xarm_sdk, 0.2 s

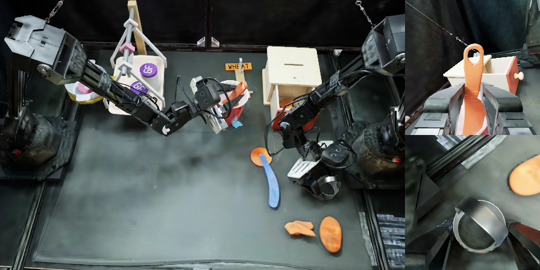R -96 -325 16, -55 -55 -63, -71 70 1, 55. L 116 -83 150, 51 -86 -3, -81 -48 -33, 19. Camera -427 -3 812, 52 1 -85, 3 -100 0
right.set_servo_cartesian([-95.5, -325.0, 15.8, 179.5, -50.8, -134.1])
right.set_gripper_position(756)
left.set_servo_cartesian([115.6, -83.5, 150.0, -94.4, -70.6, -144.9])
left.set_gripper_position(257)

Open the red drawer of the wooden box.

right.set_servo_cartesian([-95.3, -324.9, 16.0, 179.6, -50.9, -134.3])
right.set_gripper_position(570)
left.set_servo_cartesian([116.7, -82.4, 148.0, -95.1, -70.5, -144.1])
left.set_gripper_position(0)
